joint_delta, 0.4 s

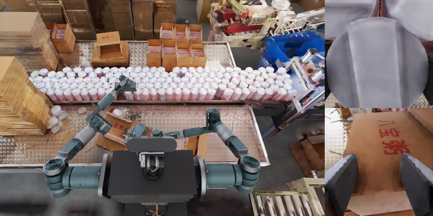R joints -31 98 -9 -86 1 40 68, 364 202 165, 45 79 -41, 87 -50 0, 40. L joints -147 -102 130 -33 -17 70 -33, 743 211 123, 33 -1 -95, -1 -100 1, 62. Camera -179 -14 1314, 54 -3 -84, -2 -100 2

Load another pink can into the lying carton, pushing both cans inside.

R506504498503519509495499 L500508498462499536496459
